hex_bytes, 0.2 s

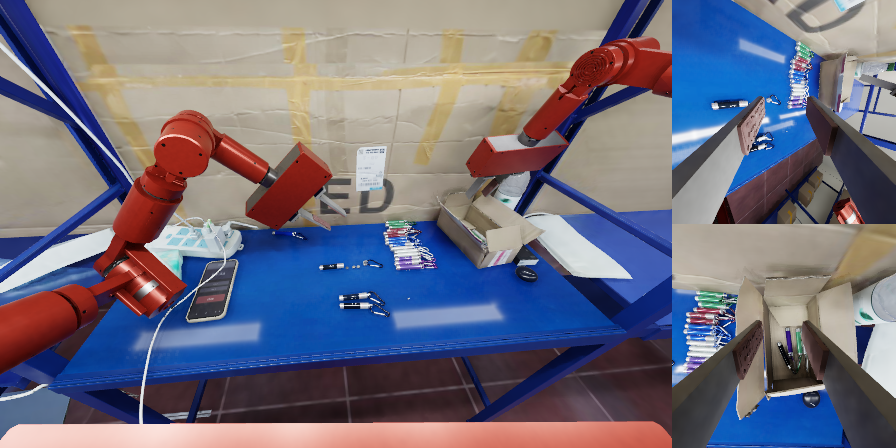R 375 303 523, -2 92 39, 99 -4 16, 39. L -5 310 416, 66 71 26, 71 -70 11, 42. Base. Head 0 38. Camera 462, 0 62 79, 100 0 0

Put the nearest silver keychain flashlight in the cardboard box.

7E464E76481093183A5708008008008008008008E5800800800800800
